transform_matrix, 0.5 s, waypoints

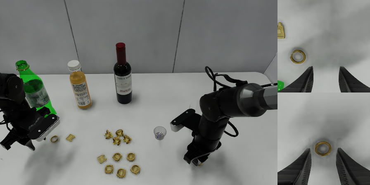R 284 -199 31, -1 0 -100, 64 -77 0, 32. L 321 277 44, -1 1 -100, -88 47 2, 34. Camera -8 -31 561, 72 1 -69, 1 -100 0
right matrix: 0.766 0.643 -0.006 0.284 0.643 -0.766 0.000 -0.199 -0.005 -0.004 -1.000 0.031; gripper: 0.032
left matrix: -0.468 -0.883 -0.015 0.321 -0.883 0.468 0.005 0.277 0.002 0.016 -1.000 0.044; gripper: 0.034

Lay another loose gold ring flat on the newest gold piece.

right matrix: 0.766 0.642 -0.017 0.282 0.642 -0.766 -0.001 -0.199 -0.014 -0.010 -1.000 0.013; gripper: 0.033
left matrix: -0.469 -0.883 -0.013 0.322 -0.883 0.469 0.005 0.277 0.001 0.014 -1.000 0.044
